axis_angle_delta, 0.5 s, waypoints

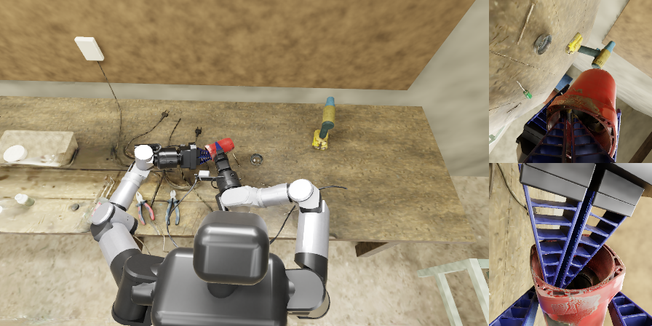R 554 88 170, 89 41 -20, 17 10 98, 64. L 529 102 159, 33 -90 -28, 59 -4 81, 7. Camera -47 -48 1130, 49 1 -87, 5 -100 1

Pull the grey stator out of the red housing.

right position: 0.6 -0.4 0.7; rotation: 0.31 -0.73 -0.61 1.4; gripper: 2.4
left position: -1.2 0.6 -0.9; rotation: 0.69 0.37 -0.62 2.0; gripper: 0.0
